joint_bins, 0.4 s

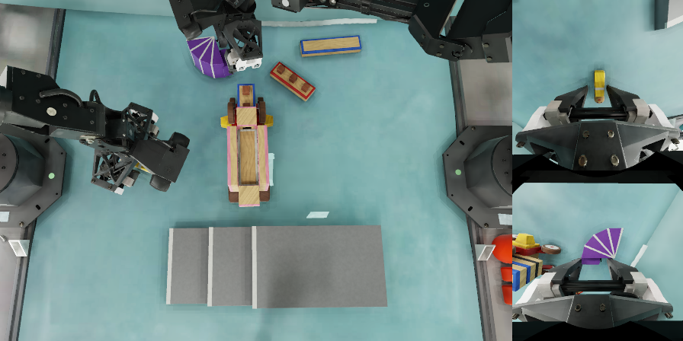R joints -29 43 -27 13 64 -54, 245 54 39, -9 25 -97, 94 34 0, 55. L joints 7 -5 51 0 44 28, 30 223 26, 0 0 -100, -93 36 0, 42. Camera -131 8 668, 21 -1 -98, 0 -100 1

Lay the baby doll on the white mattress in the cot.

128 128 128 128 128 128 206 128 127 128 128 129 128 161
